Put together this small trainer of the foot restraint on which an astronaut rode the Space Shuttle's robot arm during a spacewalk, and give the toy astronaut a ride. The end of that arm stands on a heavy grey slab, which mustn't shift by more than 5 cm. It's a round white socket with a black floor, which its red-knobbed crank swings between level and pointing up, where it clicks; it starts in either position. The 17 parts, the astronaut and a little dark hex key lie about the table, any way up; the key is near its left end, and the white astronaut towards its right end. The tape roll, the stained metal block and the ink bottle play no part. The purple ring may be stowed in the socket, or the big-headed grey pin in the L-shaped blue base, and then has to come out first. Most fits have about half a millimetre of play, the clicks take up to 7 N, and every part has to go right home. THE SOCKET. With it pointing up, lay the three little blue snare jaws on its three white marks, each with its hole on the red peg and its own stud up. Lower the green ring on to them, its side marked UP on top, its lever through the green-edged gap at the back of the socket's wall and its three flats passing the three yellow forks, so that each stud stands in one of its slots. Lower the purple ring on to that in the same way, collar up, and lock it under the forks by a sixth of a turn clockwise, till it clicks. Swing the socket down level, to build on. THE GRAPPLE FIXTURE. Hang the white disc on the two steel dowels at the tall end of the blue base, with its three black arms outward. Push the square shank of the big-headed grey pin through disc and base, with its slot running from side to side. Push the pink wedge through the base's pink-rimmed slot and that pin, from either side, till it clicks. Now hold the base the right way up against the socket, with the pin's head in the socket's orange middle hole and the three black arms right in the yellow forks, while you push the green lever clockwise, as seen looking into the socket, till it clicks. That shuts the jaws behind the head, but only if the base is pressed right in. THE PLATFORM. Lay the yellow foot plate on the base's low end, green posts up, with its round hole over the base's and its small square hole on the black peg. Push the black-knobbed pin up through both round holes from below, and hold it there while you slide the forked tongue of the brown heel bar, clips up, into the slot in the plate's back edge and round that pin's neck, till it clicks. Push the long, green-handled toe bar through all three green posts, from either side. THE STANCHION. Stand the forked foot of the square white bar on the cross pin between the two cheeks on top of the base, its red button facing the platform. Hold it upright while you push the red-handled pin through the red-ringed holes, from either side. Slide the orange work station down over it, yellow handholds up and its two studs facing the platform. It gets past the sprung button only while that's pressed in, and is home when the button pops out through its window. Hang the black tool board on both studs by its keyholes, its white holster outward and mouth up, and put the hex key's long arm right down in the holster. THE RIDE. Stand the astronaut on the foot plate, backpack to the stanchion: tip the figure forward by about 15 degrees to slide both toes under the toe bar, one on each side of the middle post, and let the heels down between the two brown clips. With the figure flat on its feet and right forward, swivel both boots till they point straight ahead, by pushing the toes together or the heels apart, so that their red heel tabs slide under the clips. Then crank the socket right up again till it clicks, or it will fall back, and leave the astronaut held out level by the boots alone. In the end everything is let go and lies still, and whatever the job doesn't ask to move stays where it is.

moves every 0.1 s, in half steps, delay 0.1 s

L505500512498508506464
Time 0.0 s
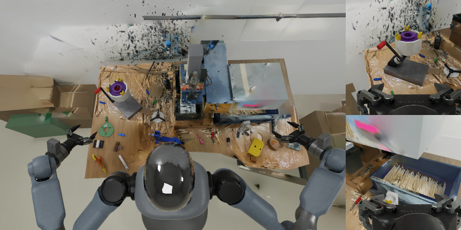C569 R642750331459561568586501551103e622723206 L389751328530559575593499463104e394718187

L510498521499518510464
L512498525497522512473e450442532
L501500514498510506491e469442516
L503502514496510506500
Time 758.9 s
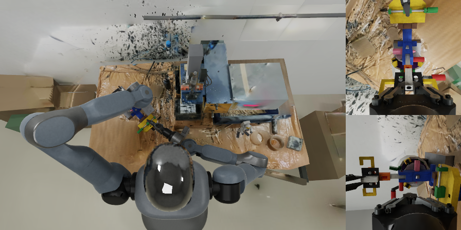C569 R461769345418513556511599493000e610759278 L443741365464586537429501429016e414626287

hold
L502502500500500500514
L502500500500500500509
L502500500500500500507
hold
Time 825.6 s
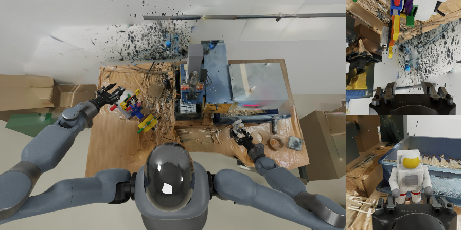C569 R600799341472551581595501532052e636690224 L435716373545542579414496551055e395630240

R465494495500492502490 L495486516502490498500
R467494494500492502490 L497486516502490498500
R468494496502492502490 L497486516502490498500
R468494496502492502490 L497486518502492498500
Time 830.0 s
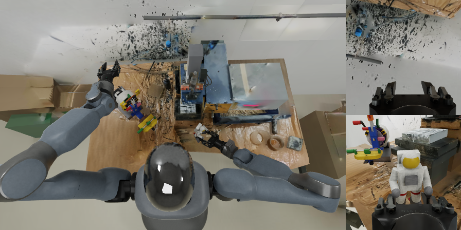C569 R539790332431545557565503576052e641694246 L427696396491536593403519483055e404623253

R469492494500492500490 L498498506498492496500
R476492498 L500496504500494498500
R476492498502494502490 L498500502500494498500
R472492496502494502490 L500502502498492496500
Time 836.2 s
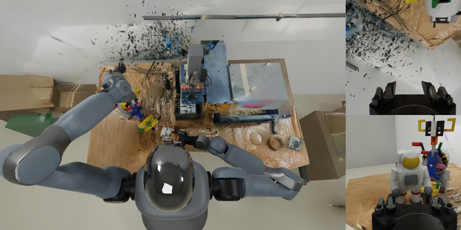C569 R489776323409533526528500596052e631737252 L430702393471558576421531447055e412620264

R606562526486526481490e360620276
R610568526485528481490e374598293
R614570523483528481490e389574312
R614574521483528481490e405554331
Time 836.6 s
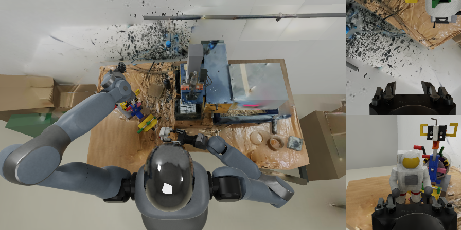C569 R488775324409531526527498596052e623748241 L430702393471558576421531447055e412620264

R612574517483526481490e423534354
R605572512483524481490
R595568507483522483490
R572556498487514485490e466504424
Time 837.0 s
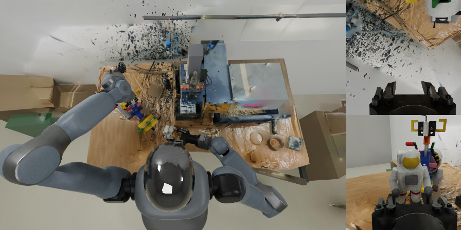C569 R495778327412535532534500594052e616754232 L430702393471558576421531447055e412620264

R560546497489510487490e463510433
R562544499487512489490
R566550497487512487490
R564550495489512487490
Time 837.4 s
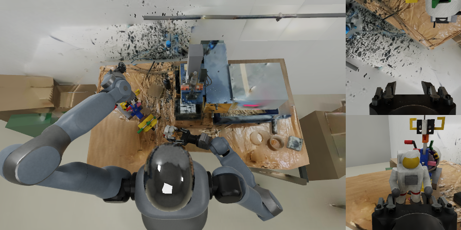C569 R495778327412535532534501594052e613756228 L430702393471558576421531447055e412620264

R550540494491510491490
R536528495493506492490
R526518500496504494490
R516510501
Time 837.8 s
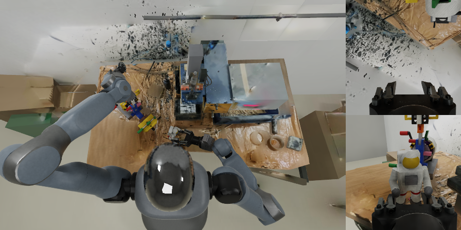C569 R500783326415540533537502593052e613754224 L430702393471558576421531447055e412620264

R510506499
R504504498
hold
hold
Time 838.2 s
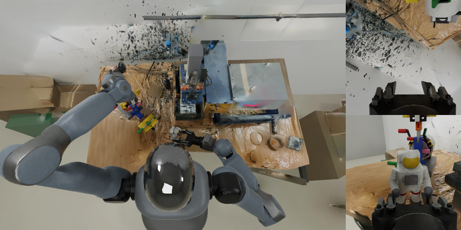C569 R502784326415541534538503592052e613754223 L430702393471558576421531447055e412620264

hold
R490498499500498500490 L502504496498498498500
R478496496500494502490 L505508492496494496500
R470492496500492502490 L507510491494494494500
R470496498500494502490 L510510493494496494500
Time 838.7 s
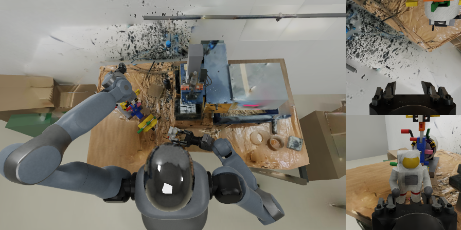C569 R499783325414541531536503593052e613755225 L431704391470560574423531444055e412620264

R470494498502494502490 L508510493494494494500
R470496496502492502490 L507510491494494496500
R470494498500492502490 L507508491494494496500
R478496500 L506506494496496496500
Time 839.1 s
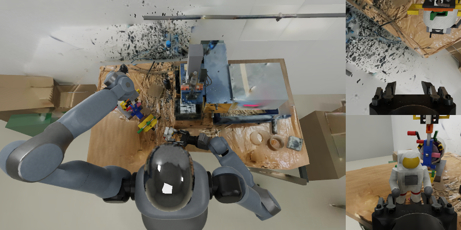C569 R493782324412540526530503595052e611759230 L432706389469566569427530439055e413619266

R478496500500496500490 L506506494496498496500
R472496498502494500490e500510528 L507510489494496496500
R468492496502492502490e498512532 L509512489494494494500
R472496496500492502490 L511512491494496494500
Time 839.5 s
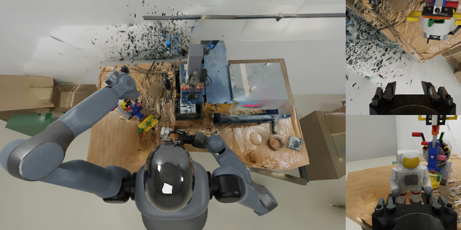C569 R488782324411540524527502596052e610761234 L434708387470569566429530436055e414619267

R472496498500494502490 L509512489492496495500
R470496498500494500490 L509512489492496495500
R468494496500492502490 L509510489494496496500
R478494500502494502490 L507508491496496498500
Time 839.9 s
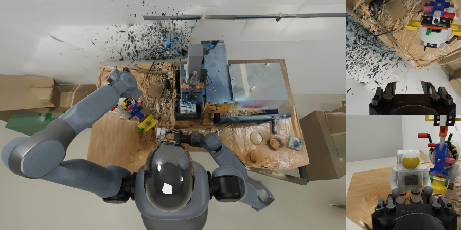C569 R482781323410539518521502598052e608764240 L436711385470574560433529432055e414619268

R485492507502500500490 L507508491494496496500
R483484513502504500490e496506522 L509510489494496494500
R481476517502506500490e496508524 L509510489494496494500
R483478515 L511512487492496497500
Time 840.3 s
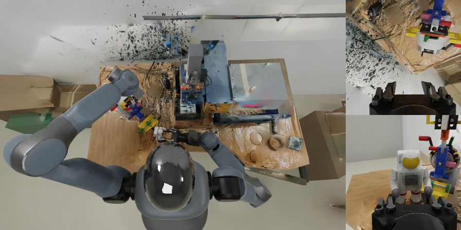C569 R479779325410540520523502597052e607766243 L437713383471577556435527429055e415619269

R481476515502504502490 L511512487492498497500
R479476518502506502490 L511512487492498495500
R481476515 L509512485492496495500
R485480511502502500490e500502528 L507508491496496496500
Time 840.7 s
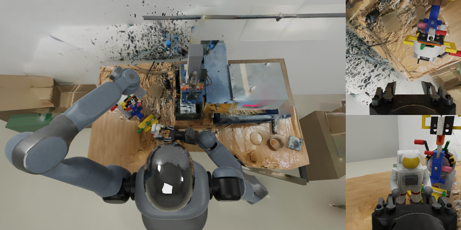C569 R476775328411540524526501597052e604768247 L440716379472582550438524425055e415620271

R485482515502504500490e500502528 L509508489496498496500
R483484515502506500490 L511512485492498497500
R479480518502506502490 L511512485492498497500
R479482516500506500490 L511512485492498497500
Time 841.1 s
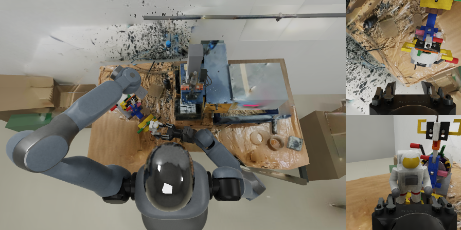C569 R473772332412540528530500595052e602770252 L442718376473585545440522423055e415620272

R479482520500506500490e488508531 L513512485492498495500
R477478518502506502490e494504533 L513512485492496495500
R481484515502506500490 L511510485492496497500
R485486511 L507508489494498496500
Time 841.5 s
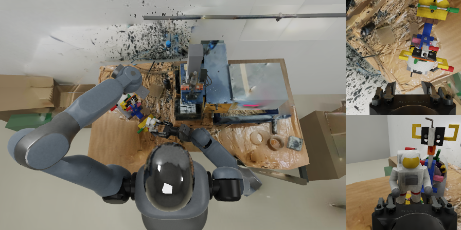C569 R469769335414540532535500594052e600771256 L444720373475588540442520421055e415620273

R487490513502504500490 L507508491494500496500
R487494515502506500490 L507510489494498496500
R487496511500504500490e515484541 L509508489
R489496513500504500490e513484539 L507506489496500498500
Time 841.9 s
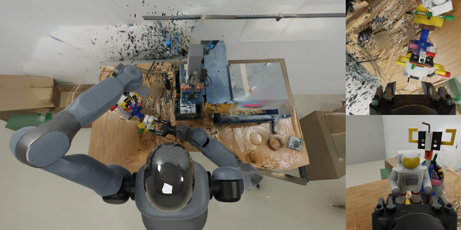C569 R466767338415539535538500592052e602769264 L446722371477590536444517419055e416620275

R491498513502504500490 L507508487494500498500
R491498509500504500490 L505508490
R491496509e504492528 L506506494496498498500
R491494509500504500490e506488532 L505504492
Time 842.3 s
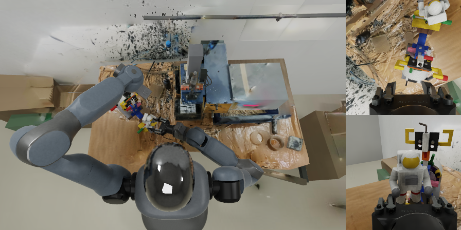C569 R465766340416539538541501591052e603768269 L447723369477592532444515418055e416621275

R493498511 L504504494498500498500
R492498507 L504504494498500498500
R493496509500504500490e508486527 L506504494496500498500
R493496509e513482533 L506504494
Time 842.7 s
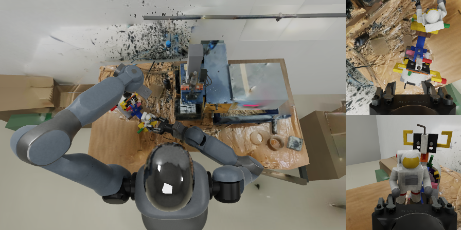C569 R464766342417539540543500590052e603766273 L448724368478593531445514418055e416621276

R492496505 L504504494498500498500
R492498507502502500490 L504504494
R493498509e506484528 L503506492496498498500
R492498507500504502490e511478535 L505506492
